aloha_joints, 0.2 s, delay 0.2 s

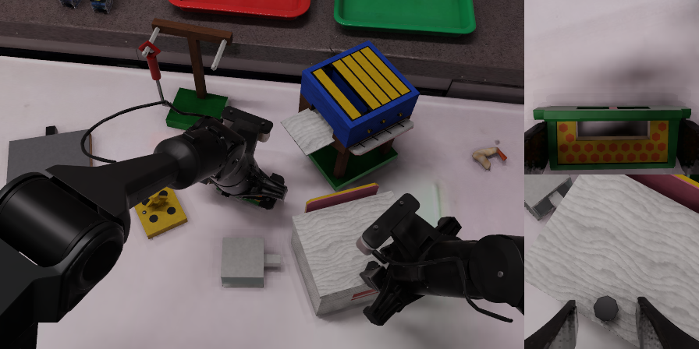R joints 27 80 -43 25 31 -44, 258 -106 122, 31 41 -86, 79 -61 -1, 39. L joints -28 121 -79 4 31 -13, 414 90 18, 32 -10 -94, -30 -95 0, 85. Camera 2 15 752, 51 6 -86, 11 -99 0
[-0.484, 2.115, -1.372, 0.069, 0.539, -0.230, 0.85, 0.464, 1.398, -0.744, 0.444, 0.546, -0.760, 0.39]

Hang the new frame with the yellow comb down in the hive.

[-0.513, 1.890, -1.179, 0.065, 0.416, -0.218, 0.44, 0.326, 1.449, -0.982, 0.642, 0.857, -0.803, 0.40]
